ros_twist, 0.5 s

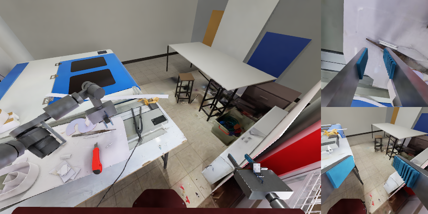R 267 -383 105, 93 1 -38, 0 -100 -1, 74. L 492 339 54, 1 0 -100, -64 77 0, 29. Base. Camera 59 0 648, 71 0 -70, 0 -100 1

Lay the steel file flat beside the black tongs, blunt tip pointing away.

right_twist: {linear: {x: 0.000, y: 0.000, z: 0.000}, angular: {x: 0.00, y: 0.00, z: 0.00}}
right_gripper: {position: 0.074}
left_twist: {linear: {x: -0.061, y: 0.242, z: 0.008}, angular: {x: 0.03, y: -0.02, z: 1.25}}
left_gripper: {position: 0.029}
cmd_vel: {linear: {x: 0.000, y: 0.000}, angular: {z: -0.002}}
